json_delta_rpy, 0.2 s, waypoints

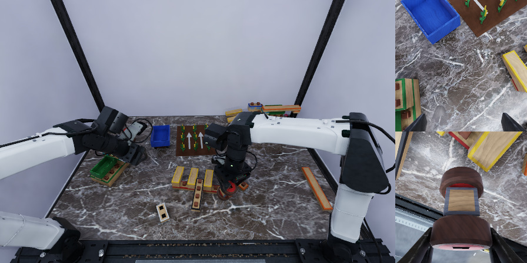R 165 -97 124, -11 5 -99, 46 -88 -9, 51. L 282 235 165, 51 -26 -82, -49 -87 -3, 75. Camera -179 3 660, 76 1 -65, 0 -100 -1

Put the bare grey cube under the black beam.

{"right": {"position": {"x": 10.6, "y": 20.4, "z": 9.8}, "rotation": {"roll": 2.2, "pitch": 7.2, "yaw": -24.0}, "grip": 0.11}, "left": {"position": {"x": 17.1, "y": -83.3, "z": 4.3}, "rotation": {"roll": -7.8, "pitch": -14.4, "yaw": -6.6}, "grip": 0.80}}
